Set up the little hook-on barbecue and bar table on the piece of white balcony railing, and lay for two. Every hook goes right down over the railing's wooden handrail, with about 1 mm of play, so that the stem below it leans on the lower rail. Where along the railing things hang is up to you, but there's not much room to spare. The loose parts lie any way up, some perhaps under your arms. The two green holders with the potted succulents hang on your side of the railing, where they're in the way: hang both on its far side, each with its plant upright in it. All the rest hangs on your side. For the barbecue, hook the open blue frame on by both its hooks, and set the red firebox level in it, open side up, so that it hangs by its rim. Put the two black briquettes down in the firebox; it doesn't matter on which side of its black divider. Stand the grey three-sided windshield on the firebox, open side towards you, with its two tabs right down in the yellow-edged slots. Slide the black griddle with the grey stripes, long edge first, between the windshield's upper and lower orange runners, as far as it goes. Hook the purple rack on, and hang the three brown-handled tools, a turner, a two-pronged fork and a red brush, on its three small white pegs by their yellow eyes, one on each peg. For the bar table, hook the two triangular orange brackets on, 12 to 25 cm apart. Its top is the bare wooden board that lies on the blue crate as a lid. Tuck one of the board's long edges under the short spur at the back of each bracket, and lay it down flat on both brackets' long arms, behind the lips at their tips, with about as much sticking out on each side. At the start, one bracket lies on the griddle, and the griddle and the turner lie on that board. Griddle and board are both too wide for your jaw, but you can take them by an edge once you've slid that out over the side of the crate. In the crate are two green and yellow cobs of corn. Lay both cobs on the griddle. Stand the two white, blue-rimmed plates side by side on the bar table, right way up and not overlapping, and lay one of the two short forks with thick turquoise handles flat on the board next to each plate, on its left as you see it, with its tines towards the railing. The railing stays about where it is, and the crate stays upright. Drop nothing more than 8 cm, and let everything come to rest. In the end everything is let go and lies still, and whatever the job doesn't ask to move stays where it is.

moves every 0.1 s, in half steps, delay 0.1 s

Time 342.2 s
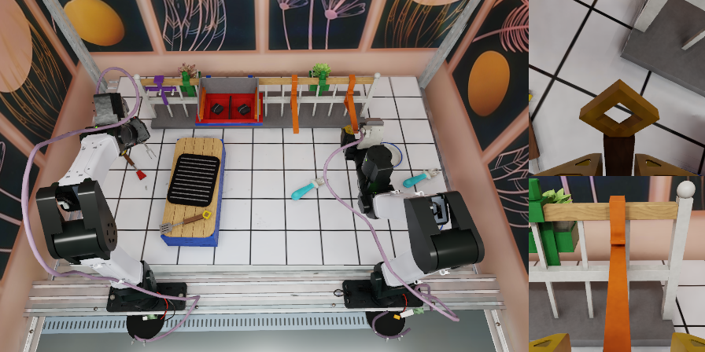C561 R569697396499510599600500501048 L410706397493578563590478538011

L515442587567520536490
L518442580567518536490
L522446573568518534490
L524446561566516533490
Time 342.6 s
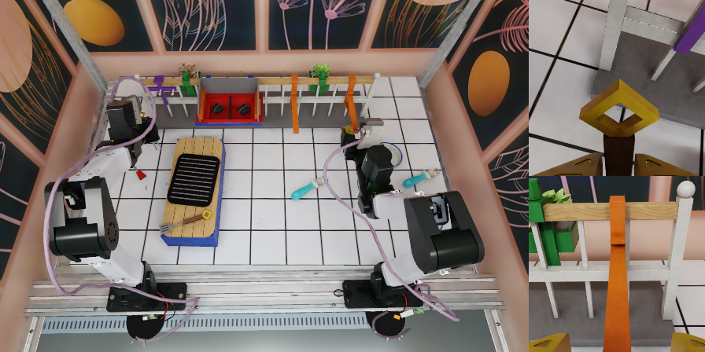C561 R569697396499510599600500501048 L416708406493560579597484520011

L525442554567516531490
L524438552565514528490
L524438549560512523490
L518430555553508519490
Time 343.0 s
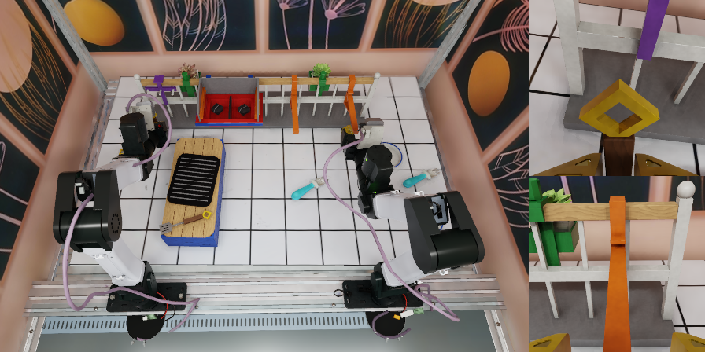C561 R569697396499510599600500501048 L421711410497546589599492508011

L511424556547504514490
L505420555542502511490
L500418550538500509490
L498422546535500507490
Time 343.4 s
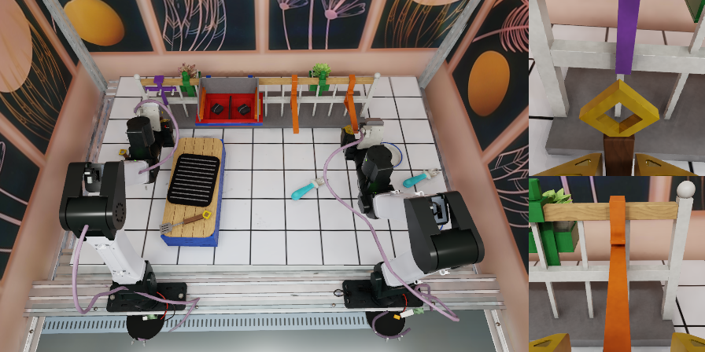C561 R569697396499510599600500501048 L424712414499538592600496503011

L500428543531500505490
L500438538527500505490
L501444537523502503490
L503446536523502503490
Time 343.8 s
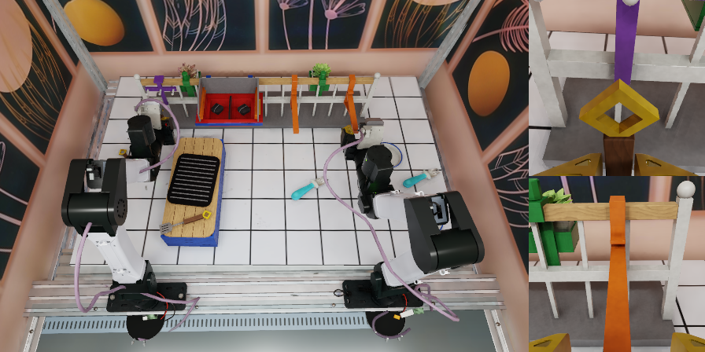C561 R569697396499510599600500501048 L424713416499537593600497503011

L503444536523502503490
L501444532522502505490
L502440530523502503490
L502438530523502503490
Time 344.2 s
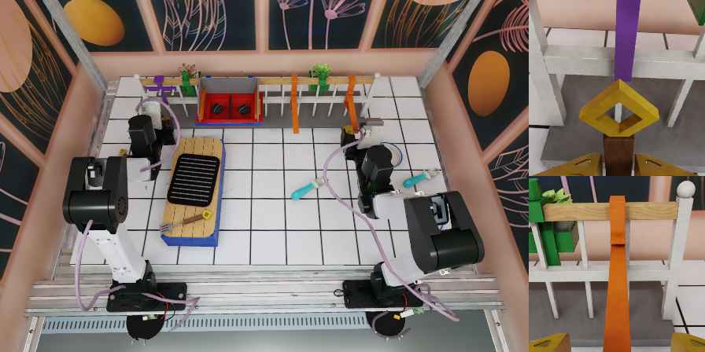C561 R569697396499510599600500501048 L424714417499537593600497503011

L502438530523502503490
L502438530523500503490
L500444525520500504490
L500460516517500502490
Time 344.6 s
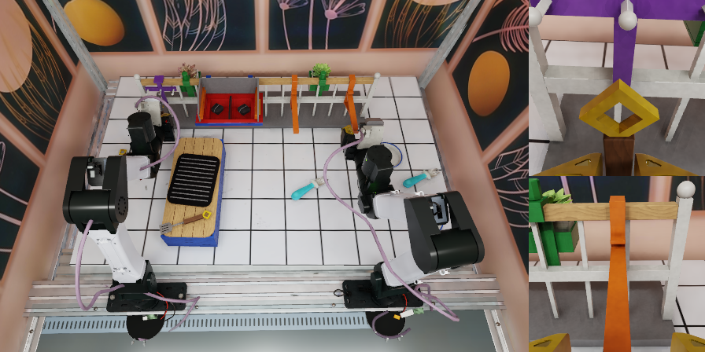C561 R569697396499510599600500501048 L424711418499535594600497502011

L500474509512500502490
L500484504508500502490
L499492502
hold
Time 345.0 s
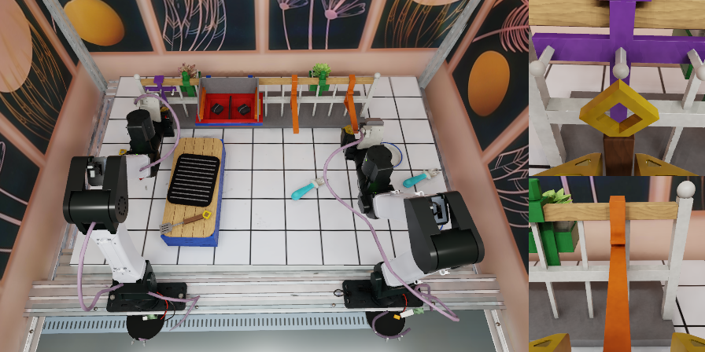C561 R569697396499510599600500501048 L424706420499528596600498501011

hold
L498504499
L500504500
L500504500
L498504499
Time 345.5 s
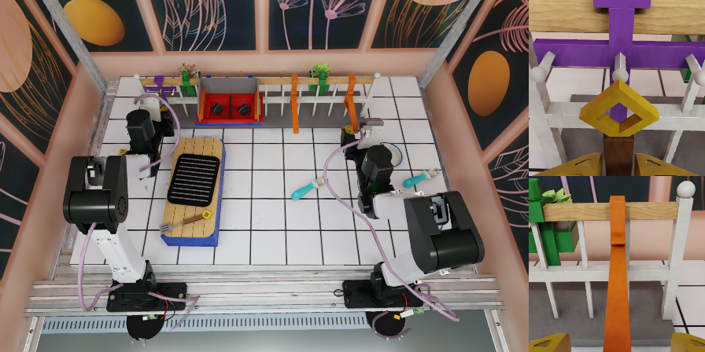C561 R569697396499510599600500501048 L424705421499527596600498501011

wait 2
L500504504
L501504512496500498490
L500504513
L500502516
L501508514494500499490
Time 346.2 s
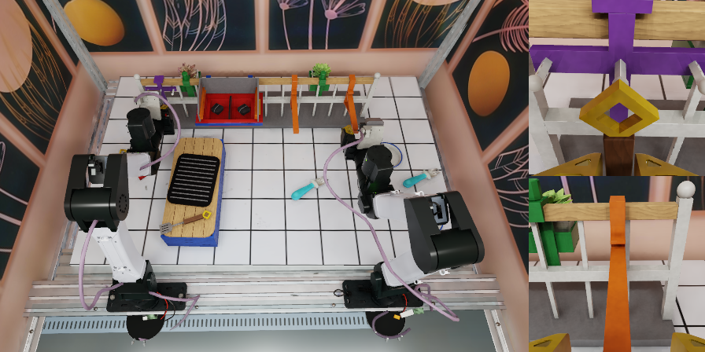C561 R569697396499510599600500501048 L424705422499526596600498501011

L501514514491500500490
L501516507489500499490
L502518501489500499490
L502520496491500500490
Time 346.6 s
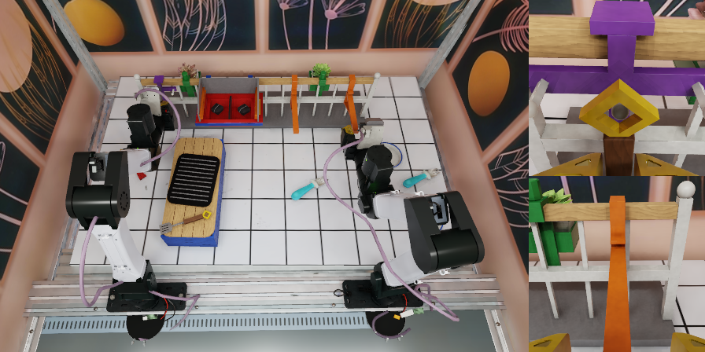C561 R569697396499510599600500501048 L424704425499526597600498501011

L502518496491500500490
L502516496492500498490
L502516496492500498490
L501514498494500499490
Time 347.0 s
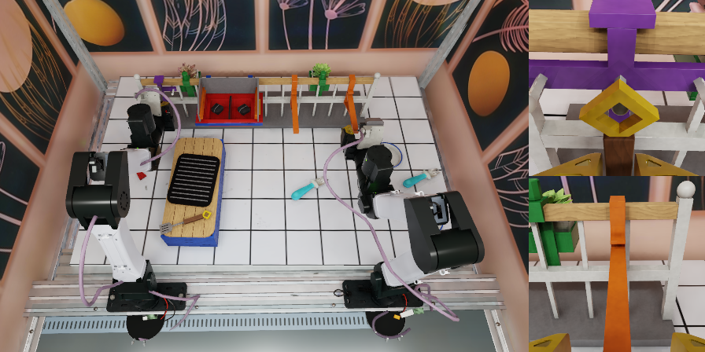C561 R569697396499510599600500501048 L424705425499528596600498501011

L501508498
L500504500
hold
hold
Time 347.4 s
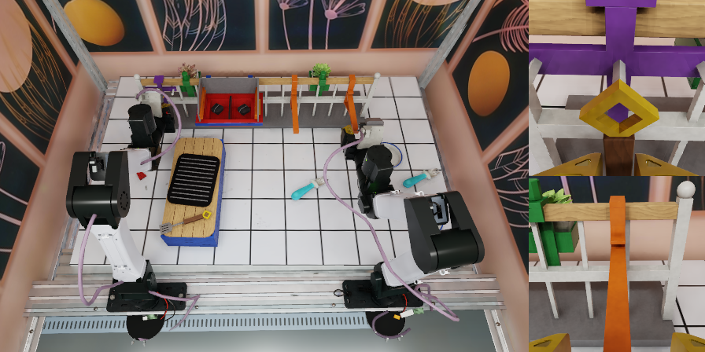C561 R569697396499510599600500501048 L424707424499530595600498501011

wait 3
L500498504
L501498507
L501500512
L501502512
L501504512
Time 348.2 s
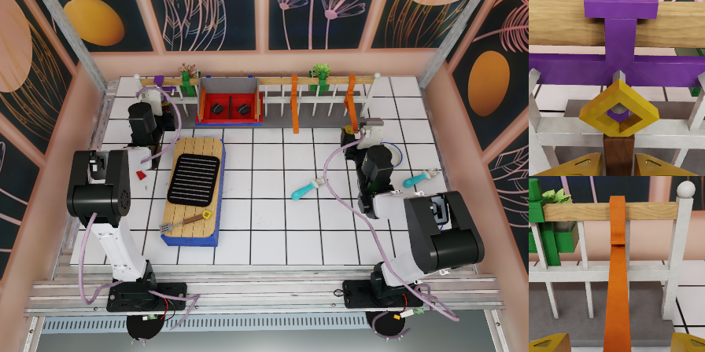C561 R569697396499510599600500501048 L424706426499529596600498501011

L502504510
L502504505
hold
hold
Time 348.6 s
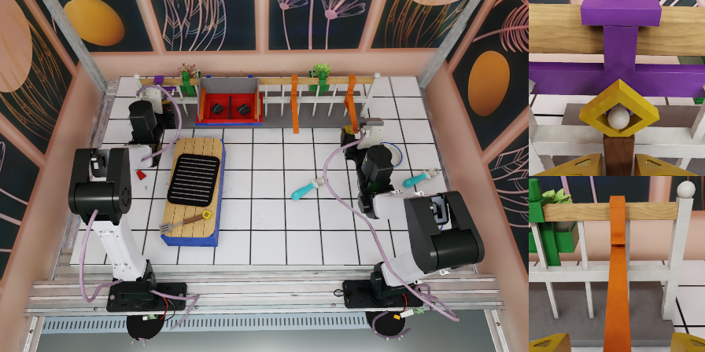C561 R569697396499510599600500501048 L424706427499529596600498501011

hold
L499502502
L500504504
L500504509
L499504511
L499504511
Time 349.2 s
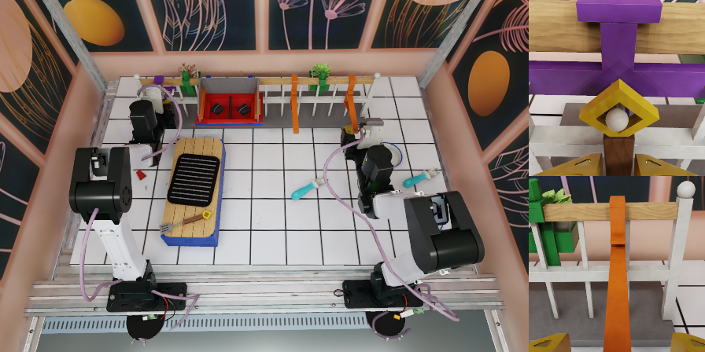C561 R569697396499510599600500501048 L424707428499530596600498501011

L499504511
L499502506
hold
hold
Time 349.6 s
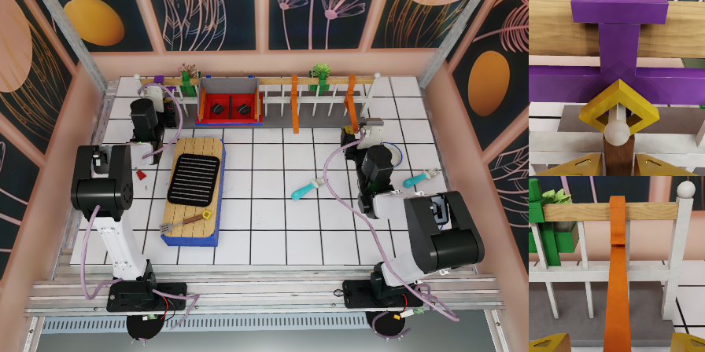C561 R569697396499510599600500501048 L424708430499530595600498501011

hold
L500500500500500500534
L500500500500500500534
L500500500500500500524
hold
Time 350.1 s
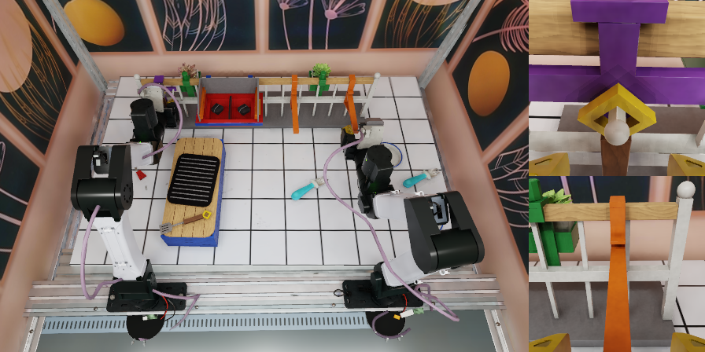C561 R569697396499510599600500501048 L424708430499530595600498501043

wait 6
L498496490
L500490479
L500490466498500499500
L500488453
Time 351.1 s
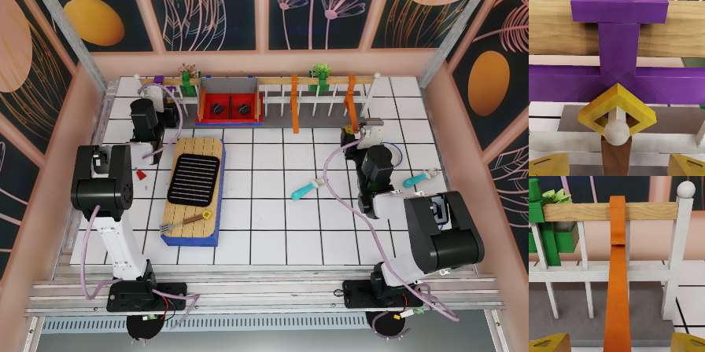C561 R569697396499510599600500501048 L424708430499530595600498501043

L498480440496498500500
L499464438
L492460434496496498500
L485472431493492496500
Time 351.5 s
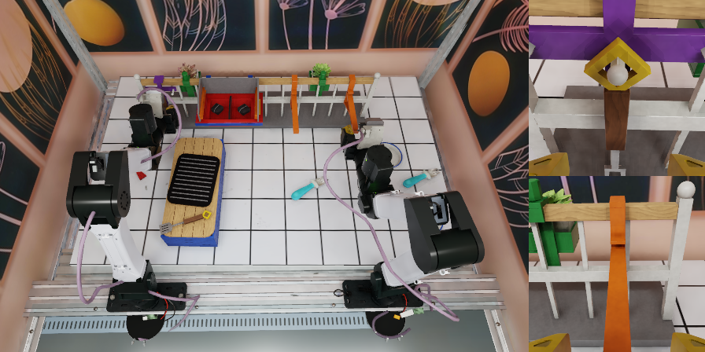C561 R569697396499510599600500501048 L425708423499533594600498501043

L472494421480486494512
L458512414472480492512
L452524404464474490507
L445534396458470489500
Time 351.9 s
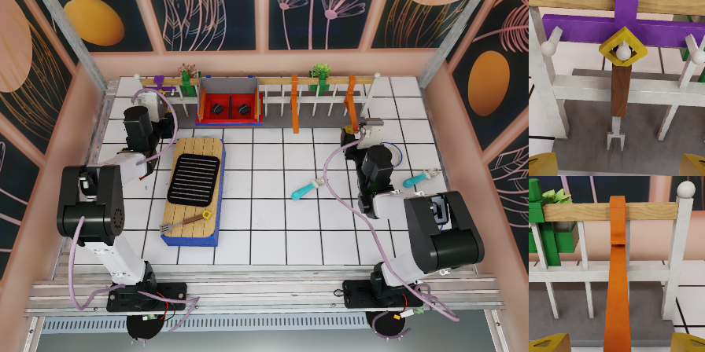C561 R569697396499510599600500501048 L424705415498540592600495505055

L445528400456470488500
L448520406457470486500
L450522419456472485500
L452518433457472486500
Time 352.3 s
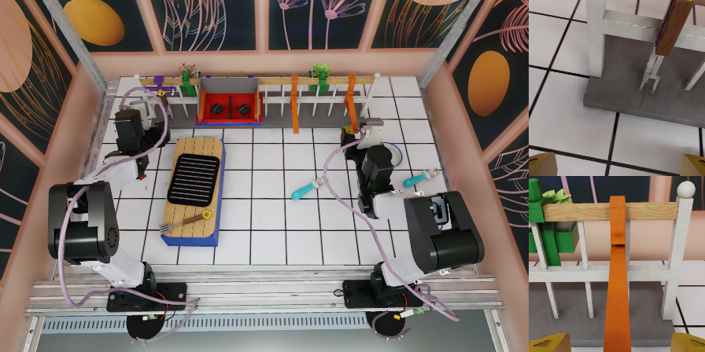C561 R569697396499510599600500501048 L418709403491558581598490518055

L452516449457472486500
L455522453456474488500
L456530456453474486500
L457544454448474486500
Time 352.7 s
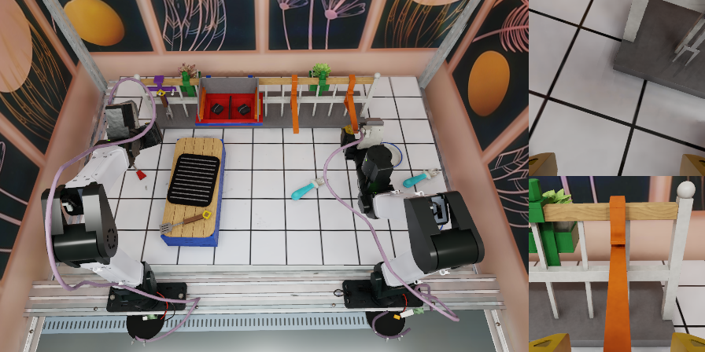C561 R569697396499510599600500501048 L412709399488571569595487530055

L458548452445474484500
L461544450446474482500
L463538451447476481500
L467536448447476481500
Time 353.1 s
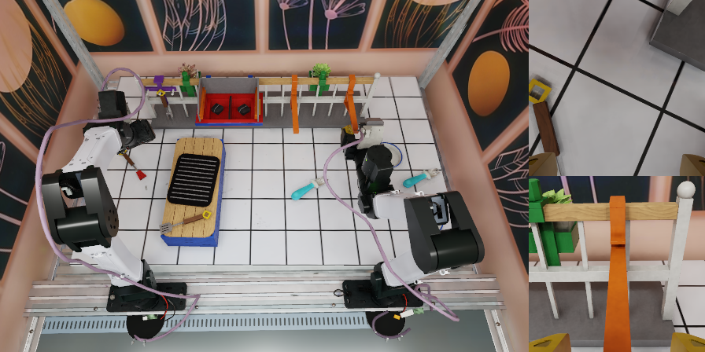C561 R569697396499510599600500501048 L406713397487585551589488543055

L472536446446476478500
L476536444444478477500
L477536442444478477500
L477534442443478476500
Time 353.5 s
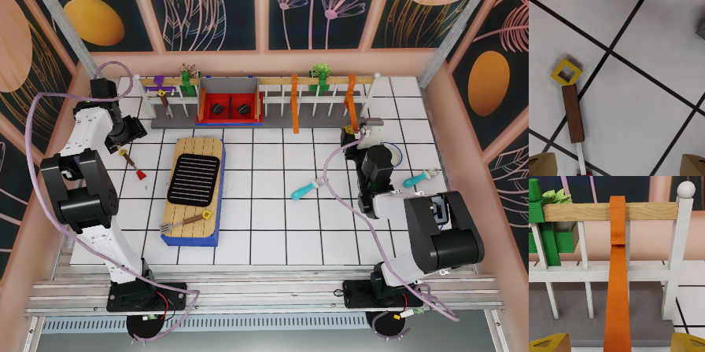C561 R569697396499510599600500501048 L400716397490594531583491555055

L478532443446478478500
L483526443451480481500
L490522442458484482500
L496516448466490487500
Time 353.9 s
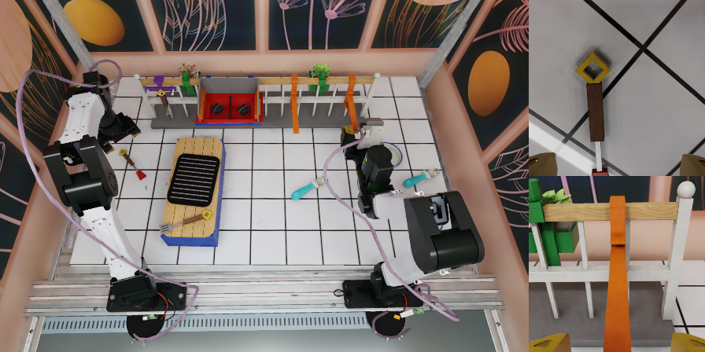C561 R569697396499510599600500501048 L395719396495599514577495564055

L498514461474492489500
L501514469478494490500
L499512477480496491500
L498512474481496492500
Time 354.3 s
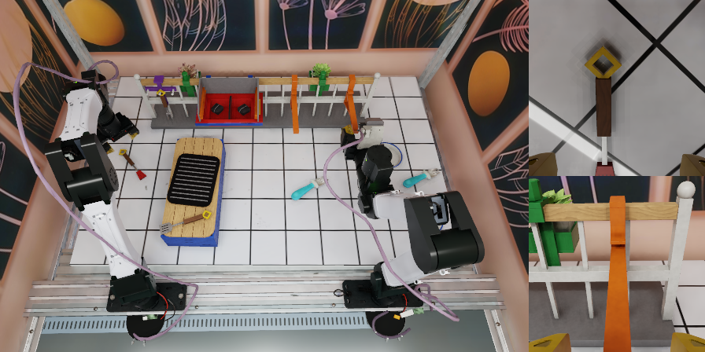C561 R569697396499510599600500501048 L395720396497600508575497566055

L499512468483496493500
L502512462483496493500
L502510462483496493500
L502510462485496494500
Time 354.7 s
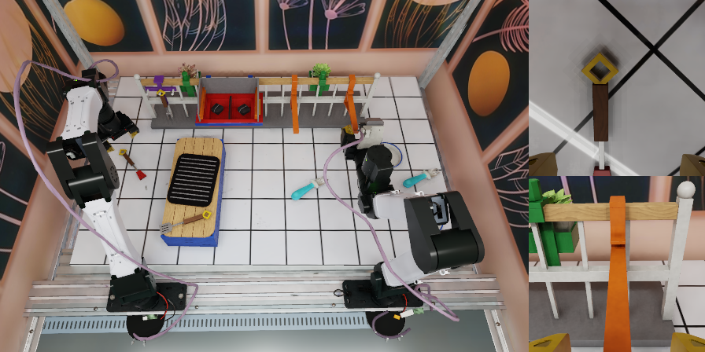C561 R569697396499510599600500501048 L394720397497600507574497567055

L501510464485496494500
L501510469487498495500
L503508474488498496500
L505508482492500498500
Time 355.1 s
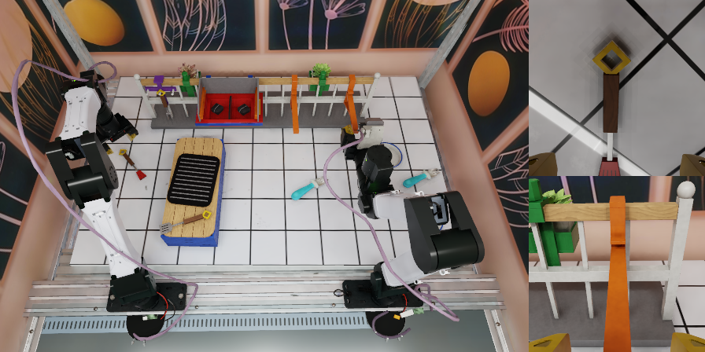C561 R569697396499510599600500501048 L394720395499600504573498568055

L504508488494500499500
L503508495
L502508496
L501506498
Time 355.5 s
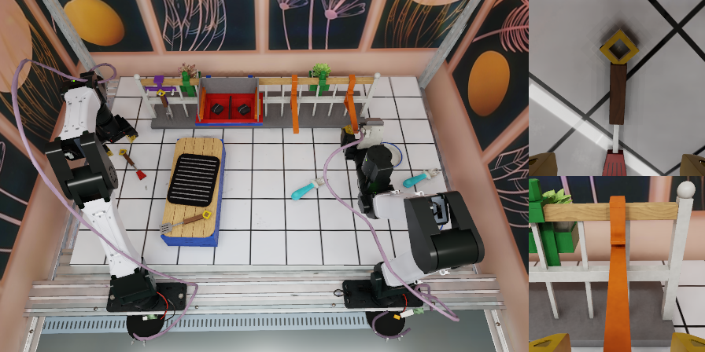C561 R569697396499510599600500501048 L394721393500600501573500568055

hold
hold
hold
L498524504502502501500
L495544509504502500500
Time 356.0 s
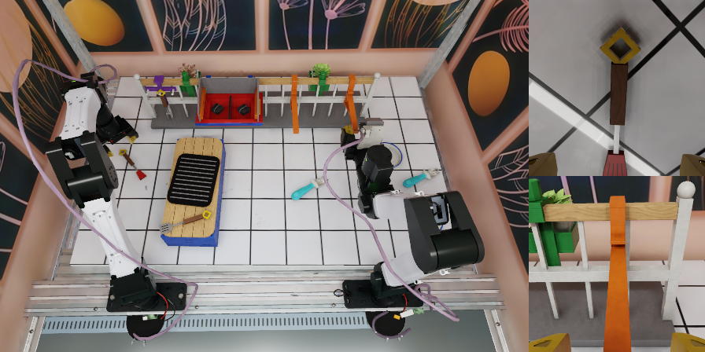C561 R569697396499510599600500501048 L394721392500600500573500568055

L494540515506502501500
L489536528512502504500
L487532534516504504500
L489536528513504505500
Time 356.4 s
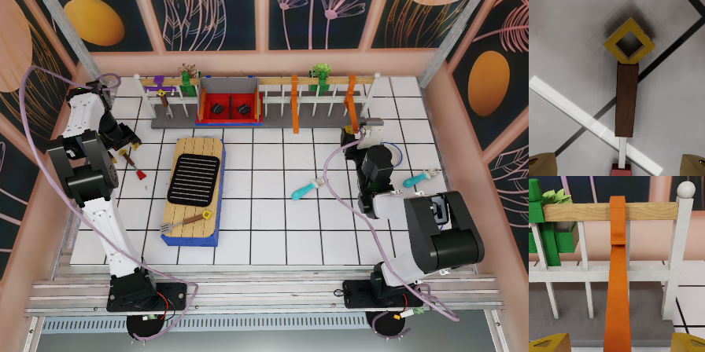C561 R569697396499510599600500501048 L395728390501600497573502568055

L489528526512504504500
L488522527512504504500
L490518527512504504500
L490518522512504504500
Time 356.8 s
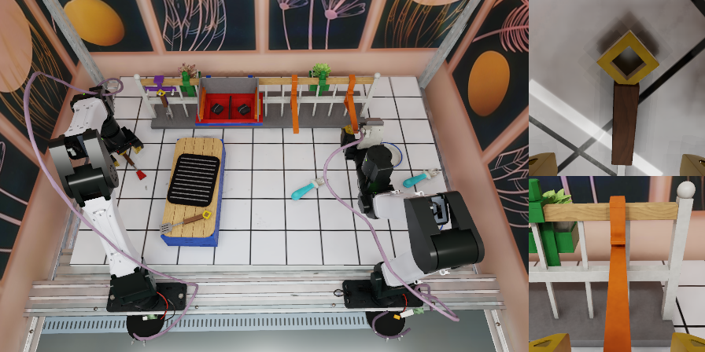C561 R569697396499510599600500501048 L395733391501600498573501568055

L491520520510504503500
L491518520510504503500
L492512523510504503500
L492510519508504502500
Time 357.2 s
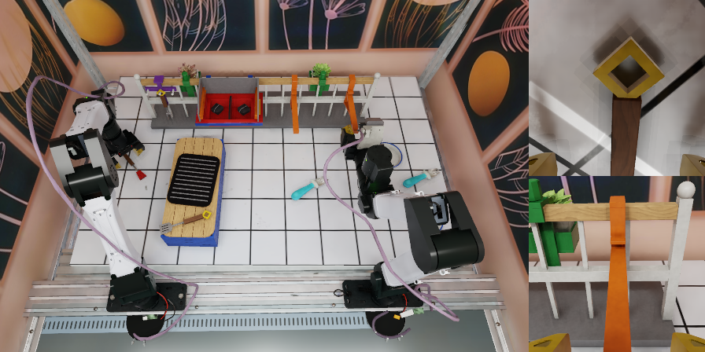C561 R569697396499510599600500501048 L395736391501600498573501568055

L494508515506504501500
L495506513506504501500
L493504512506504501500
L492502514506504501500
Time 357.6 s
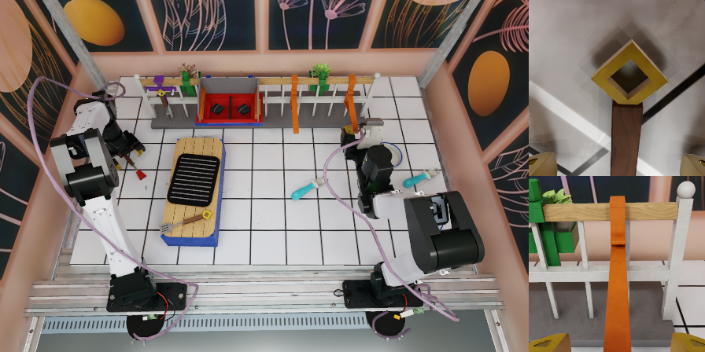C561 R569697396499510599600500501048 L395737391501600497573501568055

L491500516508504502500
L491500516508504502500
L491500516508504502500
L492500514505502503500
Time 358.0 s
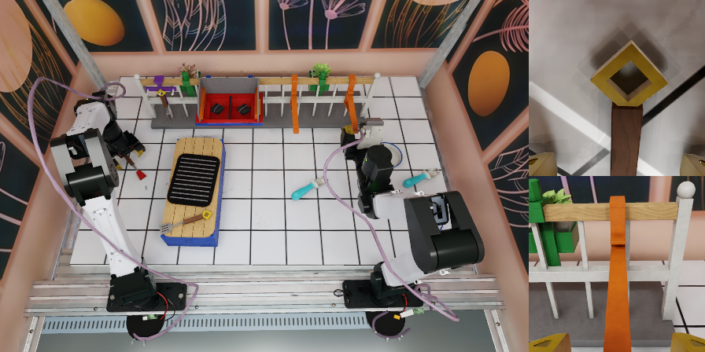C561 R569697396499510599600500501048 L395738391501600498573501568055

L494500511
L496500507
L497498505
L497496505
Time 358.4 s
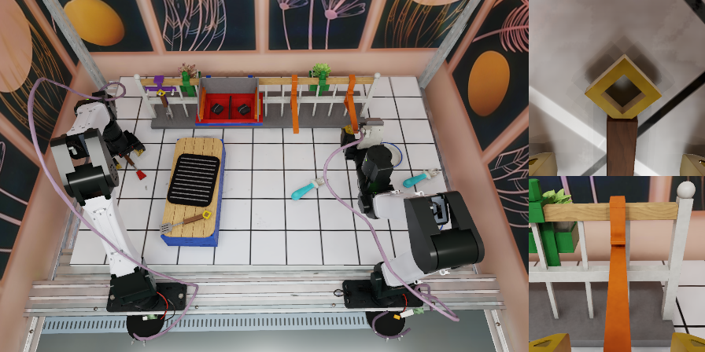C561 R569697396499510599600500501048 L394738392500600499574500567055

L497496505
L497496505
L500496504
L500496504
L500496504
L500496504
L500496504
L499496502
hold
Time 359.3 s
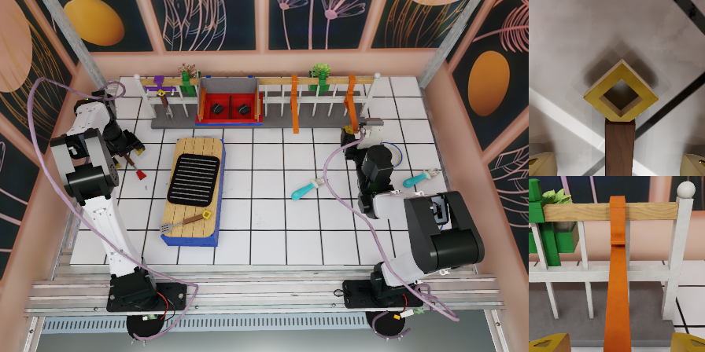C561 R569697396499510599600500501048 L394738393500600500574500567055

hold
hold
L501500498500500500460
L500500500500500500460
L500500500500500500463
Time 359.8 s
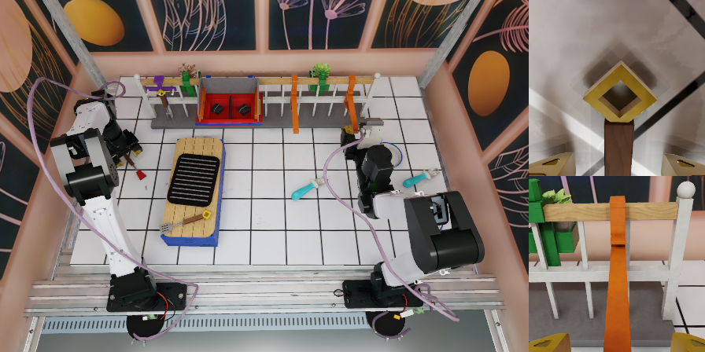C561 R569697396499510599600500501048 L394738393500600500574500567037

L500500500500500500484
L501500498500500500490
L500500500500500500490
L500500500500500500490
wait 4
L502482496
L503464495
L499436502504502500490
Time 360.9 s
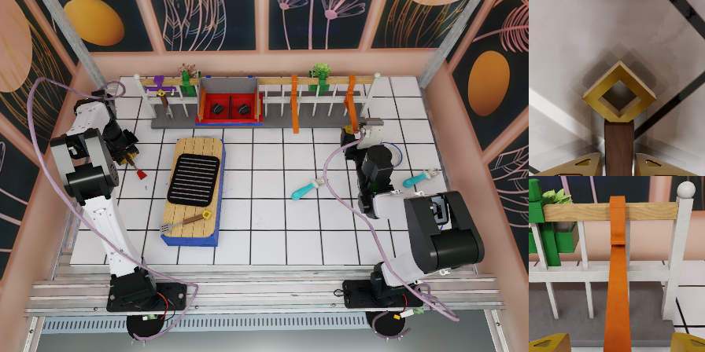C561 R569697396499510599600500501048 L394738393500600500574500567011

L499410506511502501490
L499404511520504504490
L500406509528508506490
L498396512542512511490
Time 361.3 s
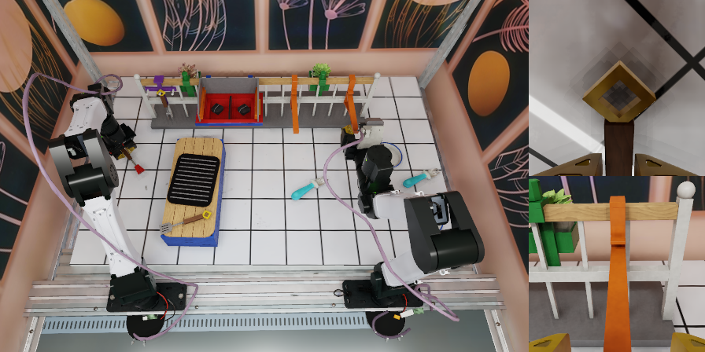C561 R569697396499510599600500501048 L393733395499600503574499567011

L498394517550514513490
L501398528557516517490
L503402538560516519490
L513410543562518520490
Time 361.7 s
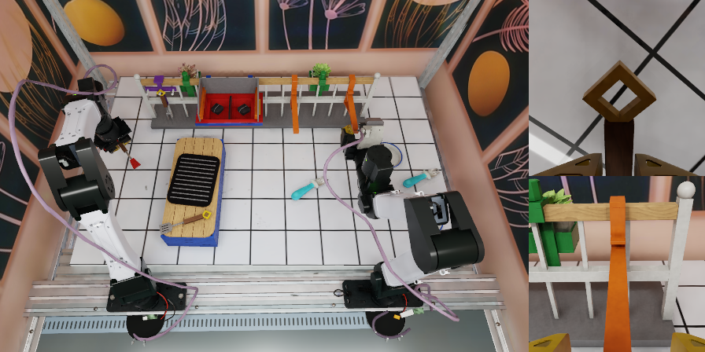C561 R569697396499510599600500501048 L394720396495597523578490562011

L522410548564520521490
L524410549566522522490
L525406550567522522490
L525406550569522523490
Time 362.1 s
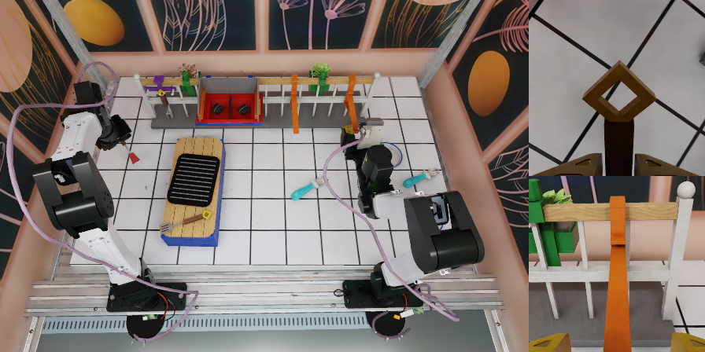C561 R569697396499510599600500501048 L395713398490589545583482553011

L523406551571520524490
L523410551571520524490
L522410553572522527490
L523408551572522527490
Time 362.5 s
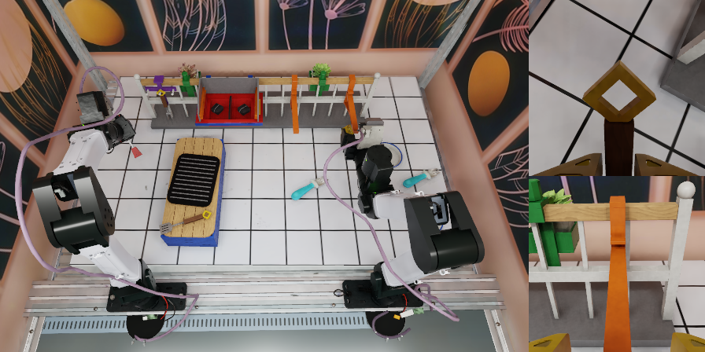C561 R569697396499510599600500501048 L398709402488575565588478542011

L522404548573522528490
L525408547573522528490
L527414546573522530490
L533424545570522531490
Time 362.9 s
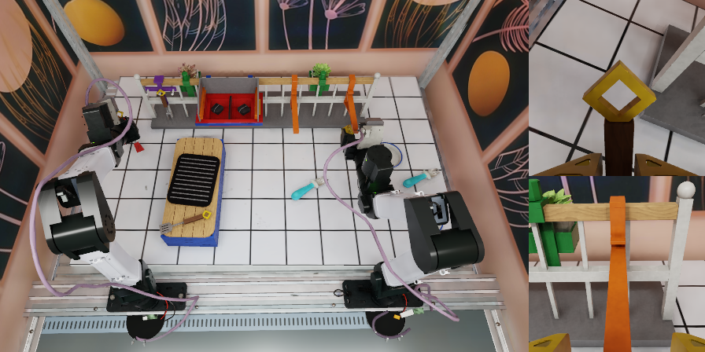C561 R569697396499510599600500501048 L400708405488561578592478531011

L535434544570522531490
L540444540568522530490
L544458533565520528490
L551458523562520529490
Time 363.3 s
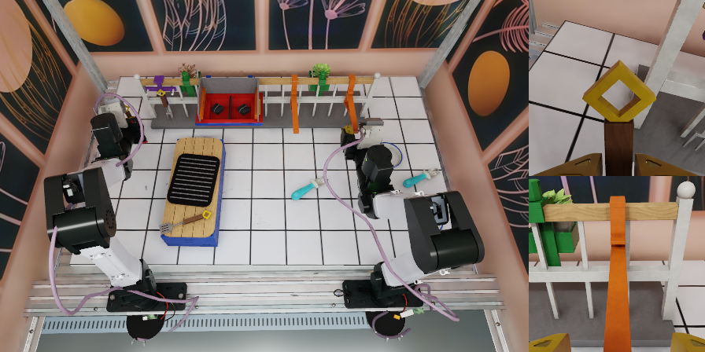C561 R569697396499510599600500501048 L404707410490537592597484517011

L557450517565520528490
L556446514561518526490
L555452511556516523490
L539442521549510519490
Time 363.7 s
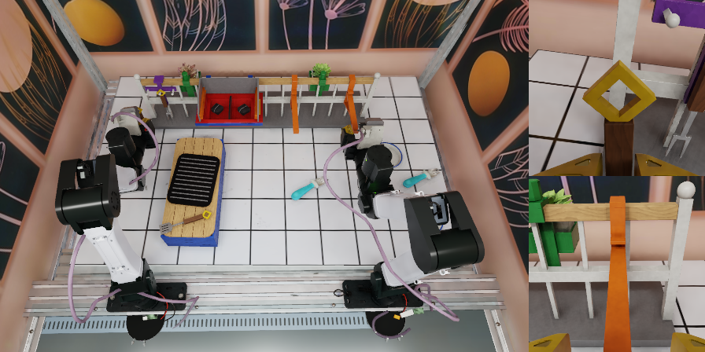C561 R569697396499510599600500501048 L410710413495522597599490507011

L525436525542506515490
L514430528536502513490
L509424530536500510490
L509436525528502508490
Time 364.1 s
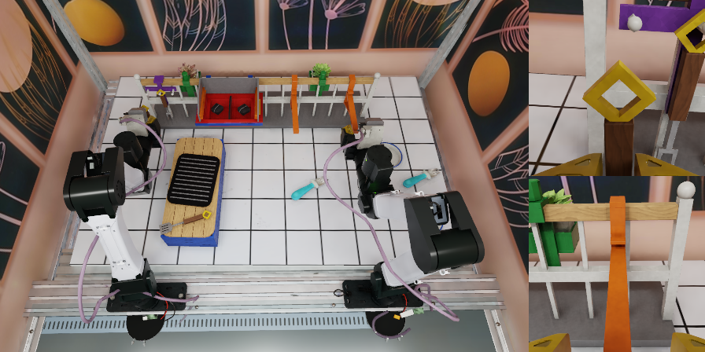C561 R569697396499510599600500501048 L414710417498510599600495502011

L509454516521502507490
L508468511515502506490
L509476509513502505490
L508476511512502504490
